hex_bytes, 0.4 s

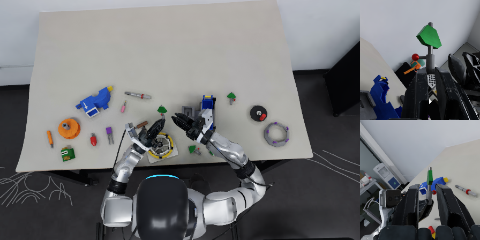R -17 810 301, -82 0 58, 49 53 69, 17. L -66 855 302, 66 -35 66, 27 -71 -65, 8. Camera 1051, -1 94 34, 100 1 0

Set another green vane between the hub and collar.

803805821800800800C627E782082B7D681D80DFFF
